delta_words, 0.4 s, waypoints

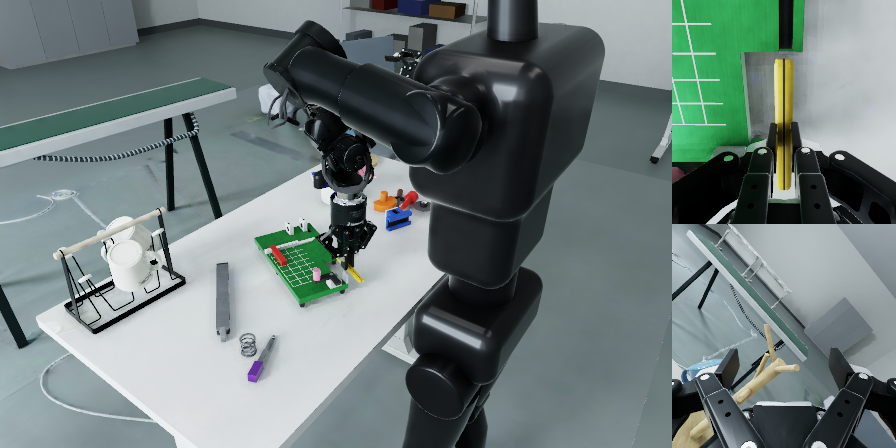R 127 390 1485, -89 2 45, 30 -72 63, 87. L 23 651 916, 0 100 0, 88 0 47, 13. Camera 704, 0 52 86, 100 0 0

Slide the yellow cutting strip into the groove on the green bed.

L down 13 near 1 tipaway 0 close 13
